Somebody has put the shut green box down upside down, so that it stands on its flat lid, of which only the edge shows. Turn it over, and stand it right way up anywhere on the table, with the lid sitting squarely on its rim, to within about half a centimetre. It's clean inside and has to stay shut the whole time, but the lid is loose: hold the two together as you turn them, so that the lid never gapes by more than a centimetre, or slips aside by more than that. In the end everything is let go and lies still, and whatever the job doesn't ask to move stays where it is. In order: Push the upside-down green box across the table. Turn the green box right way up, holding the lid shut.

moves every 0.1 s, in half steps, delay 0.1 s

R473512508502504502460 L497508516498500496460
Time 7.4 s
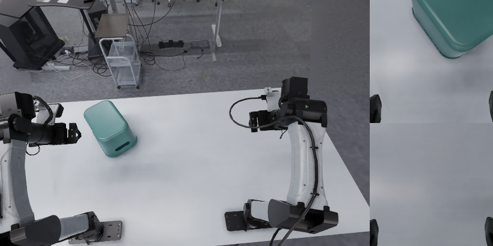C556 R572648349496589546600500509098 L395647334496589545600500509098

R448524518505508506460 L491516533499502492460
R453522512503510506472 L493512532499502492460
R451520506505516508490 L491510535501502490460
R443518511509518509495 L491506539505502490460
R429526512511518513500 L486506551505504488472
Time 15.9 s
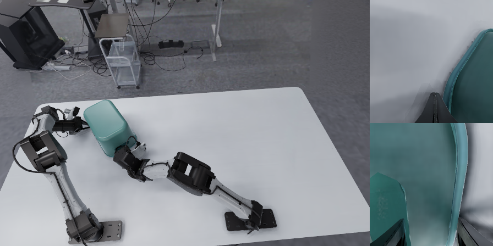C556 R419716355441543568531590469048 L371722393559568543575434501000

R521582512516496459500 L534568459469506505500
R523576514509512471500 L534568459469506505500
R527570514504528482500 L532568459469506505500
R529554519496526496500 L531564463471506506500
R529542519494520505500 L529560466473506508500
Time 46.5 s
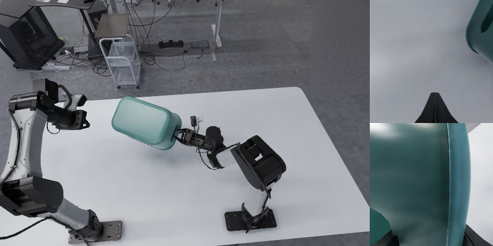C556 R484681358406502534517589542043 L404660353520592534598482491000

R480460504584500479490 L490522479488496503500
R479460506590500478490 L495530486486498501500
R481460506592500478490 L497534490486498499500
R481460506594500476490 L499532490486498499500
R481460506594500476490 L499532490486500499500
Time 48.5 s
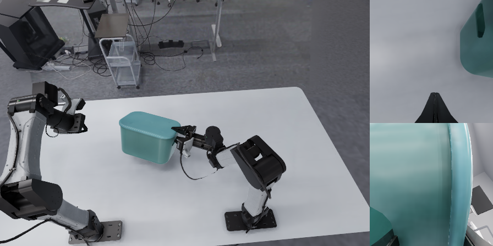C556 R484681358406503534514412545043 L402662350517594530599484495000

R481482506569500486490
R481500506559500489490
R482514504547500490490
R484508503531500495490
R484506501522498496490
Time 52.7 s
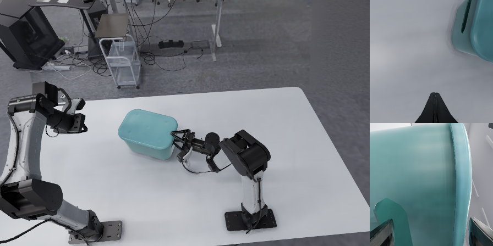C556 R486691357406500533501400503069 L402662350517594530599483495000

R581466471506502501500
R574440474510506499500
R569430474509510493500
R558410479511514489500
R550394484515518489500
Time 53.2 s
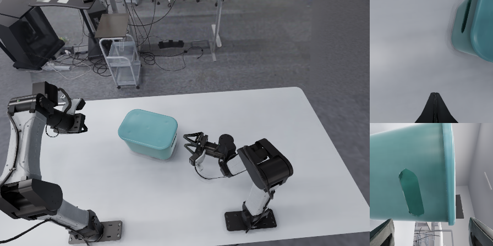C556 R499689352408510537494401513069 L402662350517594530599483495000

R535412495520514496500
R524438506524512500500
R517470512516508499500
R517476512514508501500
R515470509514506503500
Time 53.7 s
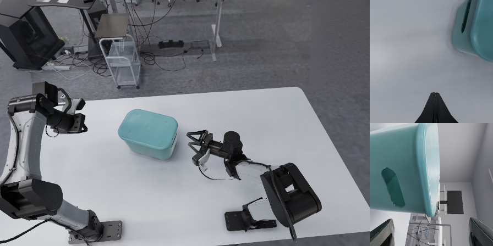C556 R503680349410514541490401511069 L402662350517594530599483495000

R515470509514506503500
R511474507512504503500
R506480503510502501500
R504492500
R502496500
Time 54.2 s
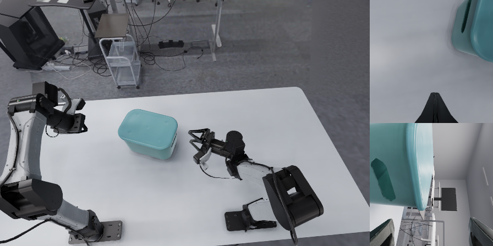C556 R504677351411510543491401505069 L402662350517594530599483495000

hold
hold
hold
hold
hold
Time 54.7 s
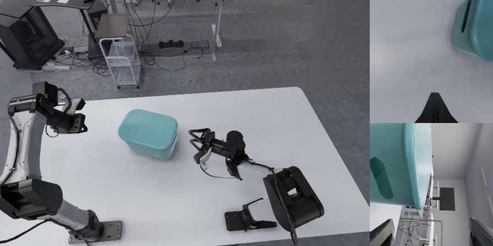C556 R505676351411510544491400504069 L402662350517594530599483495000

hold
hold
hold
hold
hold
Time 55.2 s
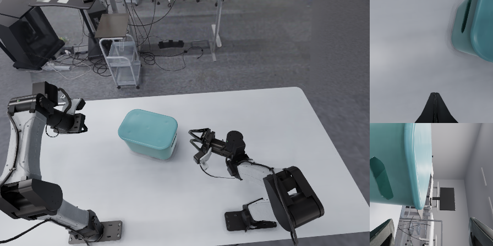C556 R505676351411510544491400504069 L402662350517594530599483495000

hold
hold
hold
hold
hold
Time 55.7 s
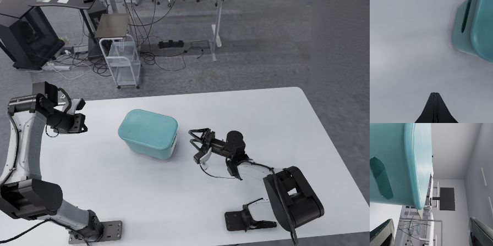C556 R505676351411510544491400504069 L402662350517594530599483495000

done
